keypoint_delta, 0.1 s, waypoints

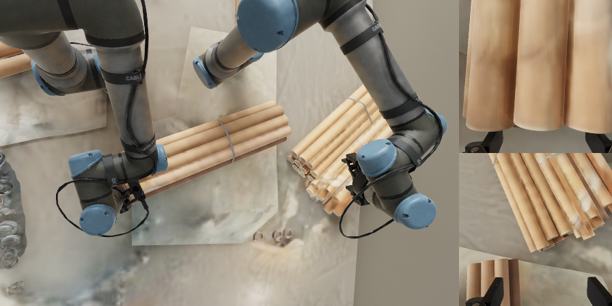R 663 636 -146, 36 93 9, 24 0 -97, 88. L -9 972 -193, 19 98 7, 38 0 -92, 88. Camera 1061, 37 92 -10, 93 -38 0

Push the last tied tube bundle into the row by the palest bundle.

R501500501500500500499499499 L520499503501500503500498502
